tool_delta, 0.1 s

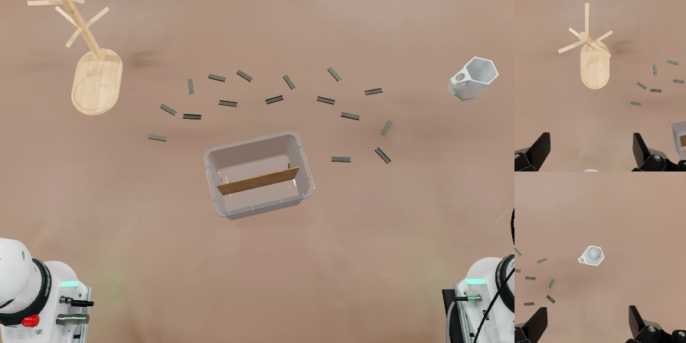R 590 507 637, 0 100 -4, 99 -1 -13, 88. L -435 515 613, -4 100 -2, 100 4 -2, 89. Camera 1037, -1 93 36, 100 1 0

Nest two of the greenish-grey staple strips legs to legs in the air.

R498491510500500504468 L500506510500502500460
